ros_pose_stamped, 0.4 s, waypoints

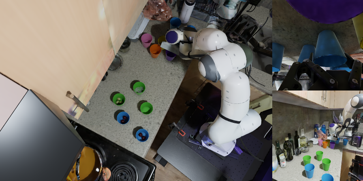R 548 -423 68, 10 -57 -82, 98 17 0, 82. Camera 285 389 1424, 17 -22 -96, -79 -61 0
pose: {position: {x: 0.5478, y: -0.4232, z: 0.0682}, orientation: {x: 0.613, y: 0.730, z: -0.194, w: 0.233}}
gripper: {position: 0.0821}

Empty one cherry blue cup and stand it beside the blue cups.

pose: {position: {x: 0.5429, y: -0.3921, z: 0.1367}, orientation: {x: 0.609, y: 0.734, z: -0.192, w: 0.232}}
gripper: {position: 0.0876}
